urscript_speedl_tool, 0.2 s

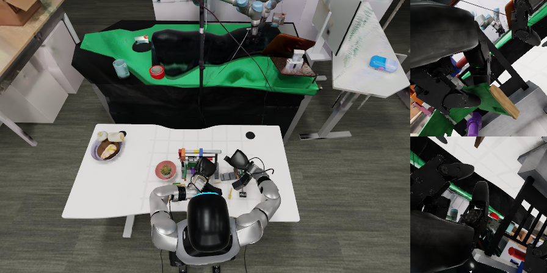R 135 1023 548, -11 85 52, -90 -30 31, 17, tips -8 75 126, 1 101 124, -44 50 62. L -14 1008 490, -28 88 39, -75 5 -66, 5, tips -13 -81 123, -10 -95 122, -52 -47 58. Camera 1138, -1 82 57, 100 1 0

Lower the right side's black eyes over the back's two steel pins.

speedl(in_tool([0.000, 0.000, 0.000, 0.00, 0.00, 0.00]), a=5) # right
rq_move(198) # right
set_thumb([0.000, 0.000, 0.000]) # right
set_index([0.000, 0.000, 0.000]) # right
set_middle([0.000, 0.000, 0.000]) # right
speedl(in_tool([0.001, -0.001, 0.005, -0.06, -0.02, -0.14]), a=5) # left
rq_move(255) # left
set_thumb([0.000, 0.000, 0.000]) # left
set_index([0.000, 0.000, 0.000]) # left
set_middle([0.000, 0.000, 0.000]) # left
